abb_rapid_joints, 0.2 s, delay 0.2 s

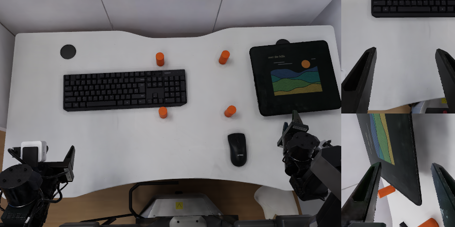R joints 10 117 -8 -82 -23 102, 356 -331 84, 82 -23 -53, -51 14 -85, 54. L joints 0 60 -41 17 0 -1, 251 331 260, 73 1 -68, 1 -100 0, 59. Camera 196 53 945, 21 0 -98, -1 -100 0
T_ROB_R: MoveAbsJ [10.2,116.9,-7.7,-82.1,-22.7,102.2], vmax, fine, tool0;
T_ROB_R: g_MoveTo 54.2;
T_ROB_L: MoveAbsJ [0.0,60.0,-41.0,17.0,0.1,-0.5], vmax, fine, tool0;
T_ROB_L: g_MoveTo 59.3;

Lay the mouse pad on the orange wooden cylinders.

T_ROB_R: MoveAbsJ [8.0,120.1,-11.3,-82.7,-20.9,101.4], vmax, fine, tool0;
T_ROB_R: g_MoveTo 53.9;
T_ROB_L: g_MoveTo 60.2;
